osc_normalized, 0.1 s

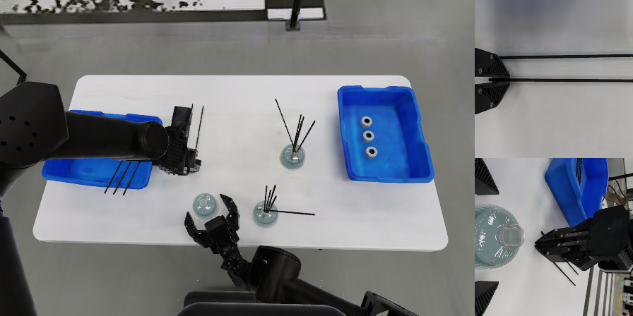R 363 130 22, 78 46 -42, 51 -86 0, 100. L 473 177 16, 19 -1 -98, -7 -100 0, 7. Camera 151 -1 856, 39 4 -92, 3 -100 -3

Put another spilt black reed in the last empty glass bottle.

[-0.002, 0.000, -0.004, 0.001, -0.003, 0.011, -0.17, -0.001, 0.002, 0.002, 0.000, 0.000, 0.000, 1.00]
